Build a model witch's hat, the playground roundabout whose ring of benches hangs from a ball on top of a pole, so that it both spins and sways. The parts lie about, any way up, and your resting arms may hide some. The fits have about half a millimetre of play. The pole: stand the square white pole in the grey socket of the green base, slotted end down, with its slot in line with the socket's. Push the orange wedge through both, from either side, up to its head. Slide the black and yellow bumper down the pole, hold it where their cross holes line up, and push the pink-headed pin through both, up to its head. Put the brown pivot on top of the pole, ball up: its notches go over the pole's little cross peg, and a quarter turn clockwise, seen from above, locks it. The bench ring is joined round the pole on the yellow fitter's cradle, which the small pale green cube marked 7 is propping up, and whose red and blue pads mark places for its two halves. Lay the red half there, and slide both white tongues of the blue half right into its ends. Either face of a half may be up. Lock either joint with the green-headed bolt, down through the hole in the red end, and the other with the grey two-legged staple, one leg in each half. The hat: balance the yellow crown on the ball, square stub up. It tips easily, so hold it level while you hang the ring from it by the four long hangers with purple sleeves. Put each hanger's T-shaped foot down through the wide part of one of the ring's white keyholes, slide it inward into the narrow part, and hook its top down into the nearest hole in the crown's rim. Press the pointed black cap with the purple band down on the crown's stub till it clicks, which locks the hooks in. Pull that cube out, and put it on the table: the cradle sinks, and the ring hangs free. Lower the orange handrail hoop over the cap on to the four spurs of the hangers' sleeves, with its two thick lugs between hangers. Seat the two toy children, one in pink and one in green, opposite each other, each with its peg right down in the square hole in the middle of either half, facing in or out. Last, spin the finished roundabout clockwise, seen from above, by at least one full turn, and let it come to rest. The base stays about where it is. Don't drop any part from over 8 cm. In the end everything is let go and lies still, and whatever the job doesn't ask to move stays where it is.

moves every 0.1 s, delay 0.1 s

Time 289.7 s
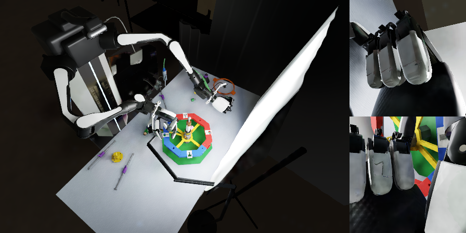C556 R489720369501587451400499496043 L589747442543586527553500415016

L500500500500500500491
L500500500500500500491
L500500500500500500491
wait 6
L498485500500501500491
L496469501500502500491
L482470500499507500491
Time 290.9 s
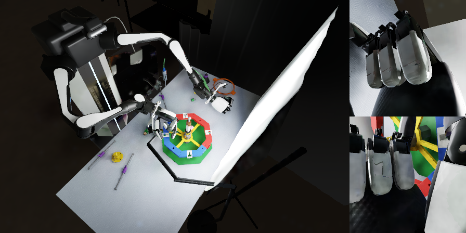C556 R489720369501587451400499496043 L587746442543586528551502414012

L475472502498511499491
L472479503500512500491
L468484500501512500491
L466486497501513500491
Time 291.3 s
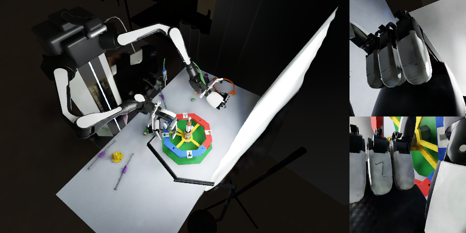C556 R489720369501587451400499496043 L579737442547586521539501408012

L463488495500514500491
L463491494500514500491
L464492494500514499491
L467493494501513499491
